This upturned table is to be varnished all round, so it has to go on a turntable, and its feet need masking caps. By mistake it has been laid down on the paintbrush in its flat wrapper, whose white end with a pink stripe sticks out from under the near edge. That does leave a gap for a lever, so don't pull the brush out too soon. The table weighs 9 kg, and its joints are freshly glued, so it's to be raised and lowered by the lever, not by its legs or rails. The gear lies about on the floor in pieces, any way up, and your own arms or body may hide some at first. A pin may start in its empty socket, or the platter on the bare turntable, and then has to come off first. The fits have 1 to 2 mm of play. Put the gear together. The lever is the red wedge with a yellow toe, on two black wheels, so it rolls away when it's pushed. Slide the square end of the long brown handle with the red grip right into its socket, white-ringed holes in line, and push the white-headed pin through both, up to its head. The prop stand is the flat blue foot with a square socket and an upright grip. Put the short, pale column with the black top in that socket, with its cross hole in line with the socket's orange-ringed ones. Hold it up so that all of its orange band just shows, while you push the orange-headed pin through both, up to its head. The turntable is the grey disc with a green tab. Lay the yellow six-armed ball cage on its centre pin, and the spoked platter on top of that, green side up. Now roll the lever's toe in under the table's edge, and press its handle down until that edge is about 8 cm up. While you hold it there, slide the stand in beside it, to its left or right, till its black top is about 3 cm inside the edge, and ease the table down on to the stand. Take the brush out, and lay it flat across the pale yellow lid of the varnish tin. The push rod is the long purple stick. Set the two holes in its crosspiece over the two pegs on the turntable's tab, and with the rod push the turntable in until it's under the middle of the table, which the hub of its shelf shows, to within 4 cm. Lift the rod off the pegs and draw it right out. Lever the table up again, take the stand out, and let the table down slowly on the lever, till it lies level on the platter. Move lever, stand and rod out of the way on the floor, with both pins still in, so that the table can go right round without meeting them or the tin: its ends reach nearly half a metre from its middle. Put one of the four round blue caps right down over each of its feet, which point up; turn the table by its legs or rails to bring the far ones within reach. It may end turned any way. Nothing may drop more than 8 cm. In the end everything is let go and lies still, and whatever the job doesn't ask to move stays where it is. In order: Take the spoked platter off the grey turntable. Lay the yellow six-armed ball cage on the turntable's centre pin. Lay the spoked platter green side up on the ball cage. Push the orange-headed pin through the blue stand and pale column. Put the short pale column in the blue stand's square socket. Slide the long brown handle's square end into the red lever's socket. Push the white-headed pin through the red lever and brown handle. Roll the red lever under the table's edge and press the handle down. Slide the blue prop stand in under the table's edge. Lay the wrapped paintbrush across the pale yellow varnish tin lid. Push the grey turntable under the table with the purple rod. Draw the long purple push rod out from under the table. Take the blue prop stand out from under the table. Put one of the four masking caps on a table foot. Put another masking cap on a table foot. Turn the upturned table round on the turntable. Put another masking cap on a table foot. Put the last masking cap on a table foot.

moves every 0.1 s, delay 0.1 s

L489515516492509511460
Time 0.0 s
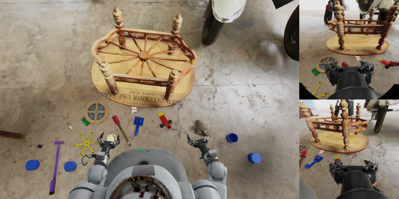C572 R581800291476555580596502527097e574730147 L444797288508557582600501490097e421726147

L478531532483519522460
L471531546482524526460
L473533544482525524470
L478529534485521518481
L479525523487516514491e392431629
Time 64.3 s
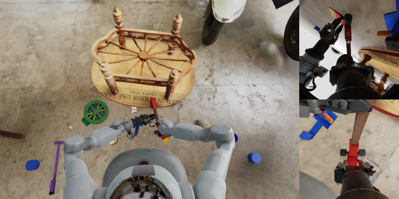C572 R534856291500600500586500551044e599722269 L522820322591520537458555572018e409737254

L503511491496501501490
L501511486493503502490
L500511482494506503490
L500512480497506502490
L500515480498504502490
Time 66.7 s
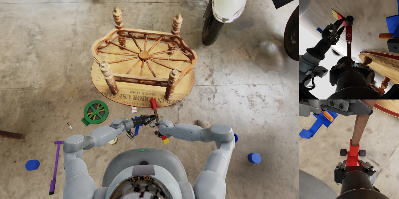C572 R535856289501600499585500552044e599722269 L523821320591524533459559570018e409736254

R498500503 L501527462495505503490
R498499504 L505518478501502501490
R499499505 L509515489504499502490
R499499505 L508514489501499503490
R499499505 L505513487498501503490
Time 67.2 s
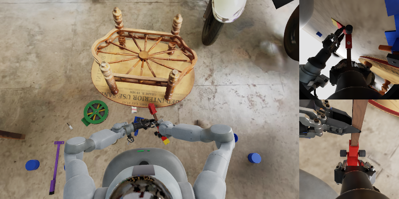C572 R534856289500600499585500552044e599722269 L523827314591526534458556571018e410738252

R499499505 L503513486498502502490
R499499505 L503513486498502502490
R499498505 L503513486497501502490
R500499505 L503513486497501502490
R500499505 L503513486497501502490
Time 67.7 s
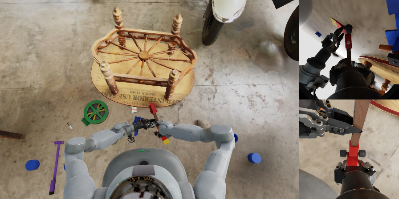C572 R534856289500600499585500552044e599722269 L523827314591525534458556571018e410738252

R499499505 L503513486497502502490
R499499505 L503513486497502502515
R499499505 L502513486497501502515
R500498505 L502509487498501502512
R500498504 L501503495
R500499504 L482496492
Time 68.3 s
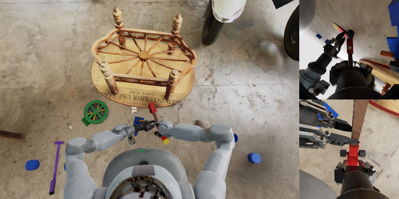C572 R534856289500600500585500552044e599722269 L524830311590528532457557570032e407737251

R500499504 L462491485501501502500
R500498504 L443496485507502511505
R500498504 L439501488512502518505
R500499503 L438501491515504523500e455465485
R500499503 L435504489516505526500e458465482
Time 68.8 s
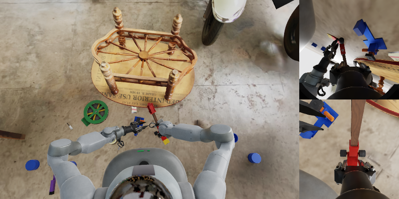C572 R534856289500600500585500552044e599722269 L497831306583544534449533580036e391725247

R500498504 L433503492515505526500
R500498504 L435504491514507526500
R500499504 L434505491513509527500
R500499503 L432506491512510528500
R500498504 L431506492510510528500
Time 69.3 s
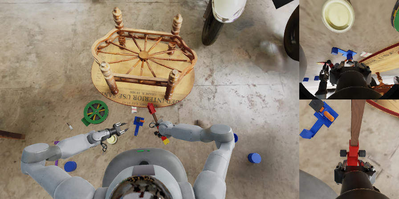C572 R534856289500600500585500552044e599722269 L461834304559569541457484589036e375708241

R500498504 L432506492509511528500
R500499504 L432506492508512528500
R500499503 L431506492506513528500
R500499503 L430507492504514529500
R500498504 L429507493503514529500
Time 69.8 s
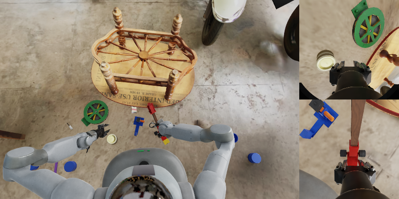C572 R534856289500600500585500552044e599722269 L425838301528586542495458591036e370695241

R500498504 L430507492501515528500
R500499504 L428507490499517529500
R500499503 L424507491497517530500e528478553
R500498504 L425507492496517530500
R500498504 L425507493494517529500
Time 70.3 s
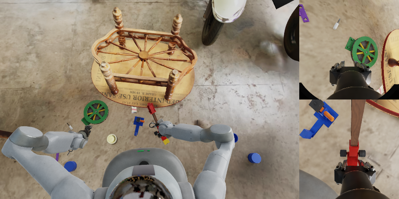C572 R534856289500600500585500552044e599722269 L390841299493592539541467585036e380684262

R500499503 L425507492492517528500e537505540
R500499503 L424506494491517528500e541513538
R500498504 L424505495490517529500
R500498504 L453504493494509517500
R500499504 L484501498498503505500
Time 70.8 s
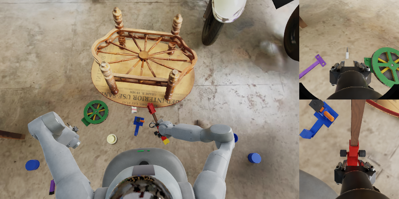C572 R534856289500600500585500552044e599722269 L357844297462587532569503573036e395688277

R500499503 L497500499e505502503
R500498503 L498500498e505502503
R500498504
R500499504
R500499503
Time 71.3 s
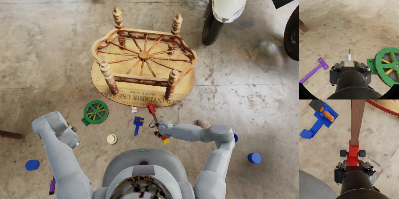C572 R534856289500600500585500552044e599722269 L356844297462587532569503573036e398691278

R500498504
R500498504
R500499503
R500499503
R500498504 L494514507502501499500
R500498504 L488527514504501499500
R500499504 L486525514e514532499
R500499503 L489517512e519524505
R500498503 L495510511
R500498504 L495506504
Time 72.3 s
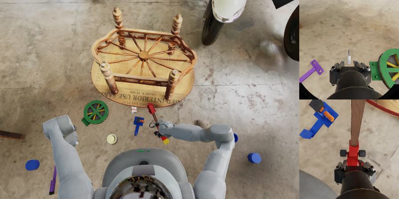C572 R534856289500600500585500552044e599722269 L352854302464586536570500572036e402701277

R500499504 L496503501500500500472
R500499503 L497502500500500500472e507504503
R500498503 L498501500500500500480e507503504
R500498504 L500501500499501500494
R500499504 L500500500499500500494
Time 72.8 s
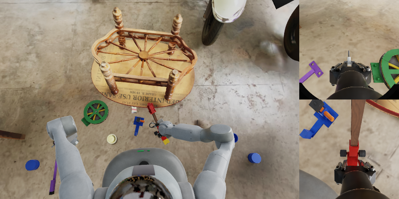C572 R534856289500600500585500552044e599722269 L351855302464586536570500572015e404702278

R500499503 L501500500500500500494
R500498503 L501501500
R500498504
R500499504
R500499503
R500498503
R500498504 L502482500500498499490
R500499504 L504463500500497498490
R500499503 L518461507503485490490
R500498503 L534472508505472483490
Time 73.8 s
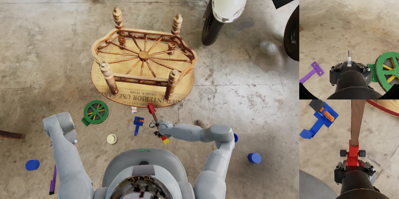C572 R534856289500600500585500552044e599722269 L353845303465588534563495578014e401692279

R500498504 L550482514507464477490
R500499504 L556485518509461474490
R500499503 L556486516508459474490
R500498503 L557488513505458475490
R500498504 L559489513503458476490
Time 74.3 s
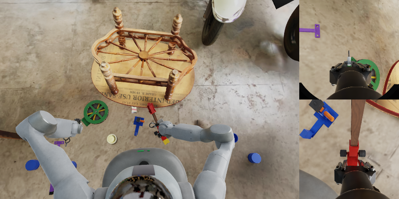C572 R534856289500600500585500552044e599722269 L379838309484595525488473595014e389678272

R500499504 L558490511502458477490
R500499503 L556492508499458478490
R500498503 L557495504497458478490
R500498504 L557496502496458479490e487516481
R500499504 L556497500495458479490e488519482
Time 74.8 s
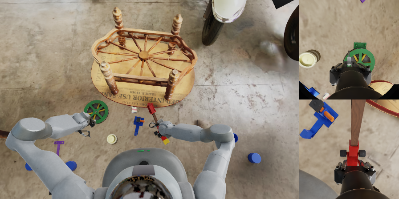C572 R534856289500600500585500552044e599722269 L408835311505598518417494556014e381680264

R500499503 L556497499492458480490
R500498503 L555497499490458481490
R500498504 L555497500489458482490
R500499504 L554499498487459483490
R500499503 L555499497484460483490
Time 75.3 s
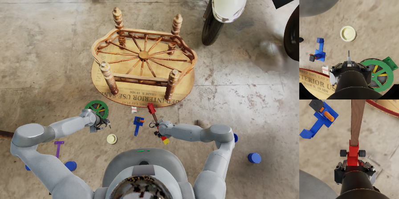C572 R534856289500600500585500552044e599722269 L436834309527596511407529478014e379690260

R500498503 L555499498483460484490e505526496
R500498504 L553501498481460485490e506529496
R500499504 L554502495479461484490
R500499503 L554503494478462486490
R500498503 L552504492476462487490
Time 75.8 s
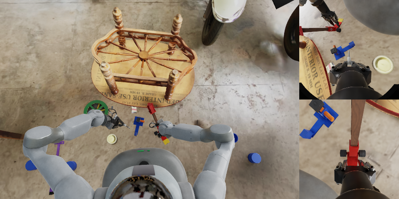C572 R534856289500600500585500552044e599722269 L464834306547588504458526413014e384703259

R500498504 L554506487474463487490
R500499504 L552508486472464488490e515537490
R500499503 L553511482470465489490e518540487
R501498503 L554511480469466488490
R500498504 L553513480469468489490
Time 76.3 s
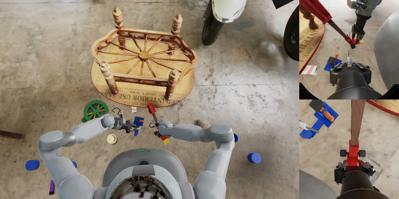C572 R534856289500600500585500552044e599722269 L493838296566575496522476406014e392720255

R500499504 L550515482469469490490
R500499503 L537515494482480493490
R501498503 L522516505494492497490e521522494
R500498504 L507509511499497499490
R500499504 L501503506
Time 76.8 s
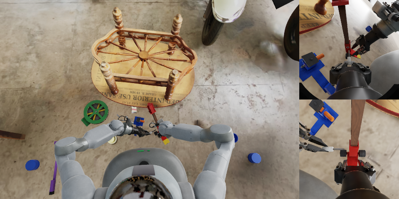C572 R534856289500600500585500552044e599722269 L510844292575567496543447427014e401733251

R500499503 L497501502
R501498503 L498500501
R501498504 L499500502
R500499504 L499500502
R500499503 L498500502
R501498503 L498500501
R501498504
R500499504
R500499503 L499500501
R501499503
R501498504
R500498504
R500499503
R500499503
R500498504
R500498504
R500499503
R500499503
R500498504
R501498504
R500499503
R500499503
R500498504
R500498504 L502499503501501501490
R500499503 L504498505
R500499503 L506497506
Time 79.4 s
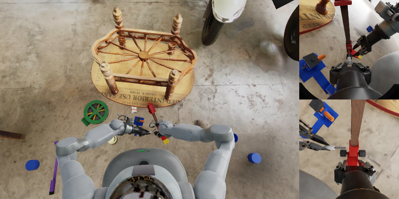C572 R534856289500600500585500552044e599722269 L509845293574568497544449426015e403734251

R501498504 L507498504
R500498504 L505500503
R500499503 L504500504
R501499503 L506500505
R500498504 L508499506
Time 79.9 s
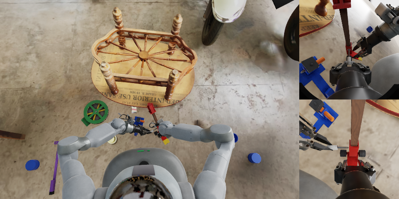C572 R534856289500600500585500552044e599722269 L512844295574568496544449426015e404734252

R500498504 L509499506
R500499503 L509500506
R500499503 L509500506
R500498504 L509500506
R500498504 L508500506
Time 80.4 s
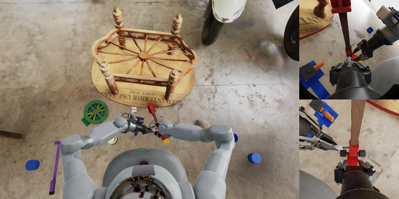C572 R534856289500600500585500552044e599722269 L516844297574567496543449426015e407735254

R500499503 L508500505
R501499503 L508500505
R501498504 L508500505
R500498504 L506500504
R500499503 L504500503
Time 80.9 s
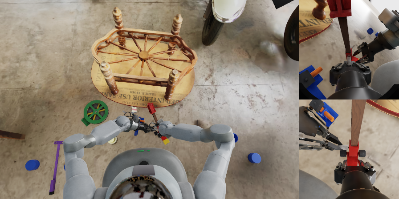C572 R534856289500600500585500552044e599722269 L519844299574567497543449426015e410736255

R500499503 L502500502
R500498503
R500498504
R500499504
R501499503
R501498503
R500498504
R500499503
R500499503
R500498503
R501498503
R501499503
R501499504
R500498503
R500498503
R500499503
R501499504
R501498503
R501498503
R500499503
R501499503
R501498503
R500498503
R500499503
R501499503
R501498503 L500500500500500501514
R501498503 L500500500500500501512
R500499503e495489512 L501500500500500500510
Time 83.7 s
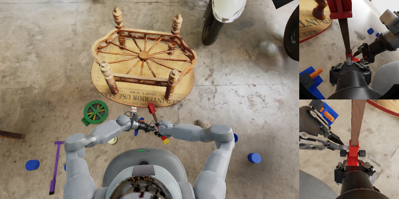C572 R534856290500600500585500552044e598721270 L520844300573568497544449426023e410735256

R501499503e493485516 L502499498
R501499503 L489488498
R501499502 L477477498
R501499502e493489512 L466477499503505501527
R501499502e491486515 L466480496506509502527
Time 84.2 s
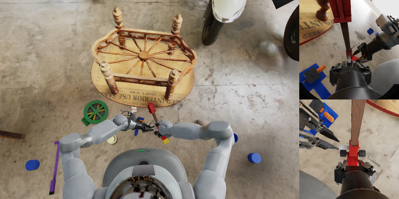C572 R534856290500600500586500551044e596716275 L511839300572569496543450425033e404731256

R513498515501481500490 L461493490513520505519
R524496529501462501490 L455504484519528508505
R535497537501456500490 L451509484520531510500
R536498540501457499490 L451509482520531510500
R531498537501456498490e470468526 L451510483520531510500e481482496
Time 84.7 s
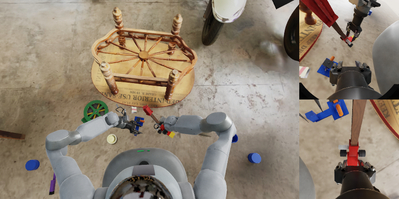C572 R544856301497600500541502591044e591705284 L488840296558581490506483402052e393720258

R526498535501455498490e468473523 L451510482520531510500e481484492
R521498533501455499490 L474504487511518505500
R518499531501455499490 L494500492502505500500
R515498529501455499490 L503498497
R510497528501455499490e485497505 L501499498
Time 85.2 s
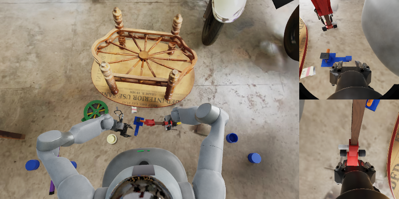C572 R553856315498600498460501592044e578696292 L476842292549587491480500402052e388715257

R505497524501455499490e489499503 L501500498
R500498520501457500490 L501500498
R494498514501456501490 L501500498
R494497513501455500490e487498503 L501500498
R493497509501455500490e492499502 L501500498
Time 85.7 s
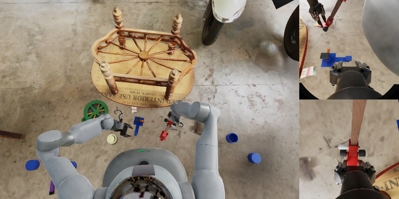C572 R554856322501600498405501530044e569696294 L476842292549587491480500402052e388715257

R488497506500457501490 L501500498
R485498498500456501490
R486497497500455500490e490496502
R488498494500461499490e499499500
R485500493500470501490
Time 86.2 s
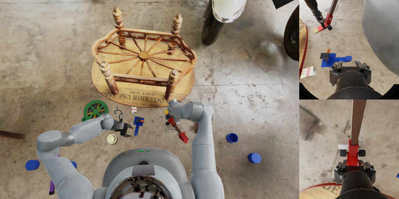C572 R549856322502600499412502453044e563695295 L476842292549587491480500402052e388715257

R489500495500484502490
R495499498499496501490e501500500
R497499499
R498499501
R498499502
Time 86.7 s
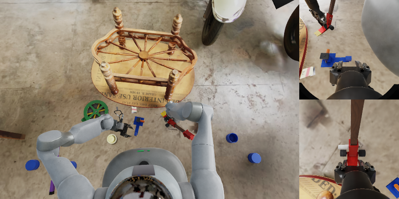C572 R546856320501600499420500440044e563695295 L476842292549587490480500402052e388715257

R499499501
R499499501
R499499501
R499499501
R499499501
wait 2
R499499501500500500514
R500499501500500500512
R500499500500500500509e513503498
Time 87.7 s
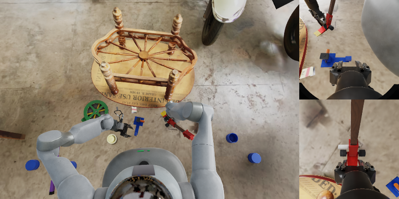C572 R546856320501600498419500441053e564694295 L476842292549587490480500402052e388715257

Re516504497
R499482499
R500464498
R504452494499500499482e529458502
R510451483498500498482e535459498
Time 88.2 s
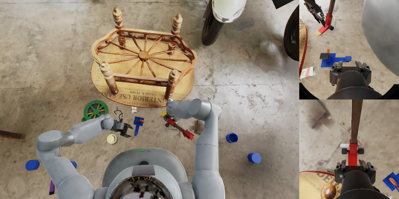C572 R547844321502600499420501441050e572685295 L476842292549587490480500402052e388715257

R515451470496501499487
R521448465495500498500
R525448462494500496500
R527449460493501496500
R527449461494501496500
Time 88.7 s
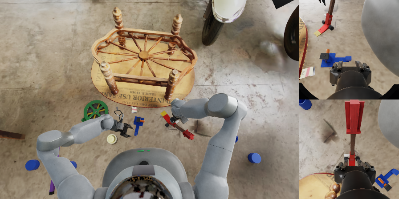C572 R556818306506599491419500441037e586661291 L476842292549587490480500402052e388715257

R528448462494500496500
R527448461494500496500
R526449462494501496500
R527449461494501496500e501447475
R527449462494501496500e494444472
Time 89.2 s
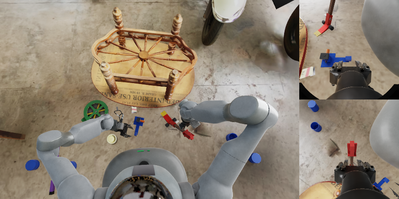C572 R568791289512598482418499442037e594639281 L476842292549587490480500402052e388715257

R520469476496500496500
R508491489
R503500495
R502500497
R502501497
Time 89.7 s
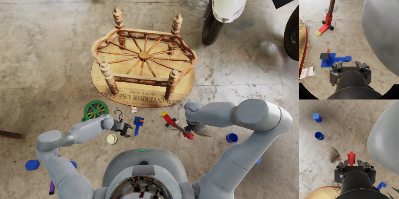C572 R572783284515597479418500442037e592629276 L476842292549587490480500402052e389716257

R502501498
R502500498
R502500498
R502500498
R502501498
R502501498
R502500498
R502500498
R502500499
R501500499
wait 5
R505515497501499500500 L509513499
R508530495 L518527499501500501500
R508529492e487517517 L517527498
R505521497e483510514 L508521499
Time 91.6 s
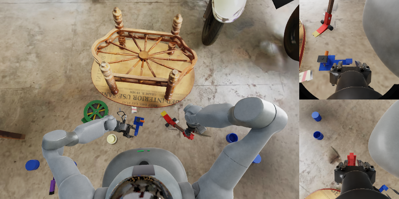C572 R574792281514597479419499442037e591633279 L483849291549586490480501402052e393719258

R505512500 L500514502
R503509498 L501509501
R502505500500500500473e489500505 L500505501500500500469
R501502501500500500473e487498505 L499504501500500500469
R502500502500500499480 L498503500500499501477
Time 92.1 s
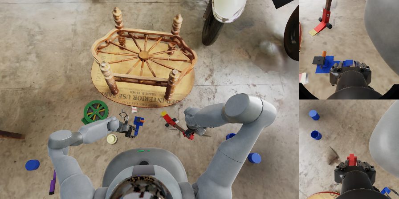C572 R574796280515597479419500442020e587635283 L483853291549587491480501402030e396722259

R501500502500500500491 L499502500500500501492
R501500502500500500491 L499502500500500500492
R501500502500500500491 L499501500500500500492
hold
hold
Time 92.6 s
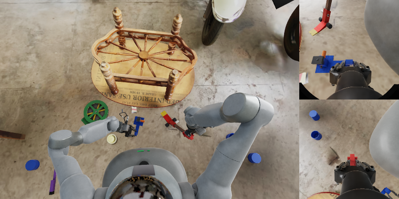C572 R574795281515597478419499442020e584635284 L483853291549587491480500402030e397723259

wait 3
R495500509 L502494502502501499490
R489500517 L505487504503502498490
R484500523 L527489519507498495490
R482500524 L548493535511493492490
R482500523e481502507 L557496536503479497490
R482500523e481502507 L552499531492467503490
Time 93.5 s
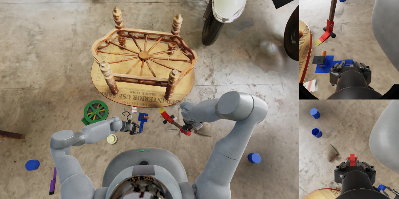C572 R569795289515596478418499442020e581636286 L497851300553585505495509401030e401726259

R485501520 L536502522492475502490e528525496
R487502517502500501490 L524506514495487500490e522519497
R495505506503500502490 L501509507497494502490
R502507496504500503490 L498503505
R506507491504500503490 L500499504
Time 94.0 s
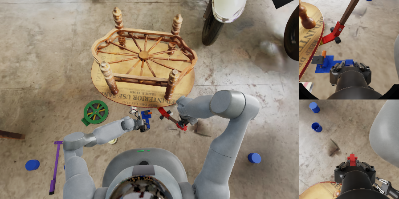C572 R565797295512598483419500442020e577637287 L508853306549587509519500402030e410734258

R507506489502500502490 L500499504
R505505491502500502490 L500499504
R504505493 L500499503
R504505493502500502490 L500499503
R504505493 L499499503
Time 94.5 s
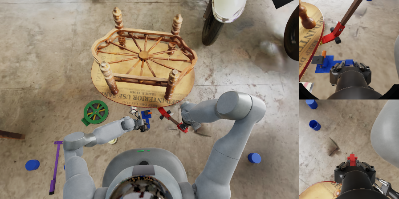C572 R567799293509599487419500441020e582638286 L508853306549587509519500402030e410734258

R505506492502501502490 L499499503
R506507491 L499499503
R507511488503501503490 L500499503
R509514486504500503490e521510496 L500499503
R510517483505501504490 L500499502
